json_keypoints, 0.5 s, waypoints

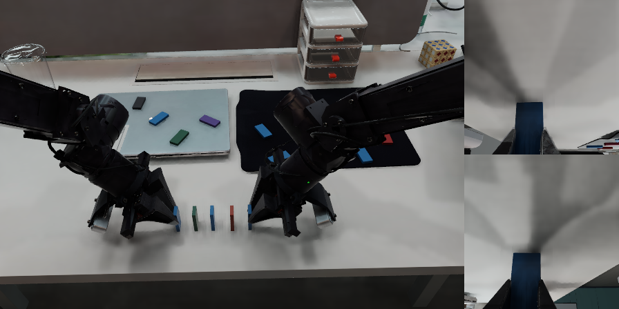R 283 -10 34, 2 58 -81, -100 4 1, 20. L 290 128 36, -4 -58 -81, 100 -4 -1, 20. Camera -100 35 520, 74 -2 -68, -5 -100 -3
{"right": {"points": [281.2, -79.7, 131.8, 302.9, -10.8, 34.0, 263.4, -9.2, 34.3]}, "left": {"points": [294.1, 197.9, 133.0, 309.6, 127.2, 35.3, 270.1, 128.8, 35.9]}}

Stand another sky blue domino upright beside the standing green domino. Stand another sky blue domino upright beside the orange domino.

{"right": {"points": [280.8, -79.1, 133.0, 311.8, -10.9, 34.9, 254.6, -8.6, 35.2]}, "left": {"points": [293.2, 197.5, 132.8, 317.4, 125.9, 35.3, 260.3, 128.7, 35.8]}}
